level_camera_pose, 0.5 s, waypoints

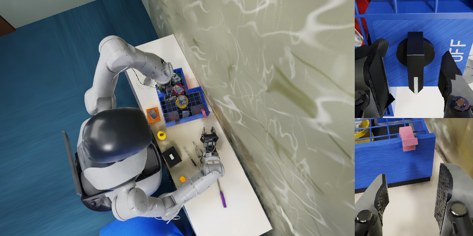R 186 1219 251, -8 15 98, 100 0 8, 41. L -71 1245 504, 0 100 0, -96 0 -27, 39. Camera 1360, 1 97 25, 100 -1 0
R546805313492515598600500508041 L482811376500600500404500473039

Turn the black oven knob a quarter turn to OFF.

R546804315490514598599500510040 L482811376500600500404500473008
